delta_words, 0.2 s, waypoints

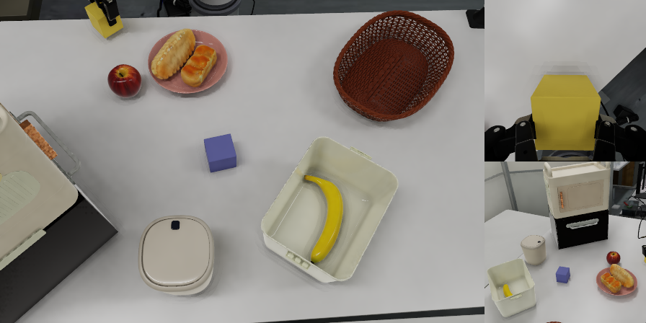R -344 805 788, 0 100 0, -68 0 73, 58. Camera 858, 1 91 42, 100 -2 0

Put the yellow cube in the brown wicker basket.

R right 5 up 32 away 3 ccw 1 close 41
